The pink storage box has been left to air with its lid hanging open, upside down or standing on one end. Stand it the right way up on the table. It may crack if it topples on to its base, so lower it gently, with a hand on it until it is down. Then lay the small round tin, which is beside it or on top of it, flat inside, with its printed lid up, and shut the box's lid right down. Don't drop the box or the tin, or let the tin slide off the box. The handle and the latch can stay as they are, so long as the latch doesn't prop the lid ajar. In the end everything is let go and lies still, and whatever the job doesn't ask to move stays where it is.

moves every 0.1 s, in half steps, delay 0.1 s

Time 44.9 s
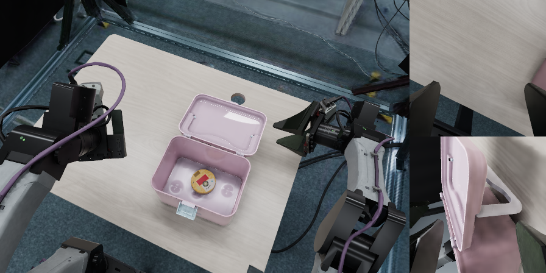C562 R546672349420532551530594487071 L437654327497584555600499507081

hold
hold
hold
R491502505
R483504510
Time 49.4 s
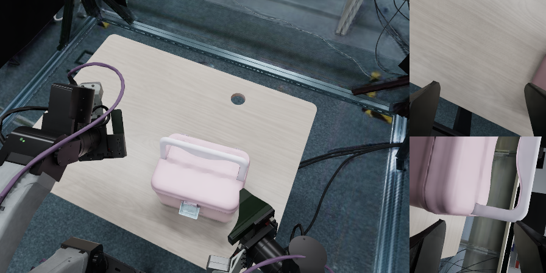C562 R519656294440530574489405529073 L437654327498583556600498507081

R531472490496498498514
R529454492498498498506
R522460495
R516476496
R508498497492498501500
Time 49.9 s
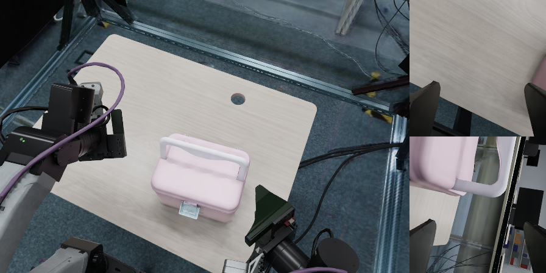C562 R525647292440529574488405528087 L437654327498583556600498507081

R506506501492500501500
R505508505494502501500
R507506507
R509504509
R509504509
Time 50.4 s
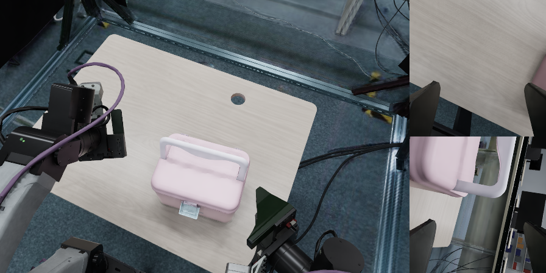C562 R525648291438530573488405529087 L437654327498583556600498507081

R509504509
R509504509
R509504509
R509504511
R509504511
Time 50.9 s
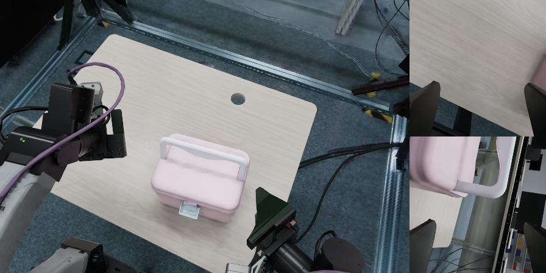C562 R524648291438530573488405529087 L437654327498583556600498507081

R509504509
R509502509
R509502509
R509504511
R509504509
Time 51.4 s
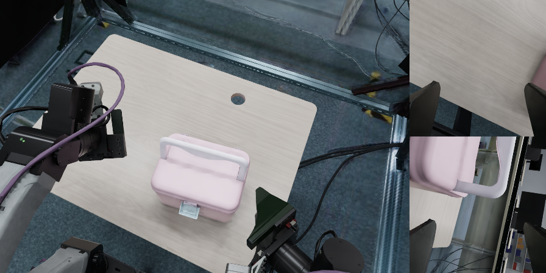C562 R524648291438530573488405529087 L437654327498583556600498507081

R509502509
R509502509
R509504511
R509504511
R509502509
R509502509
R509502509
R509504509
R509504511
R509504511
R509502509
R509502509
R509502509
R509504509
R509504509
R509504511
R509504511
R509504509
R509502509
done
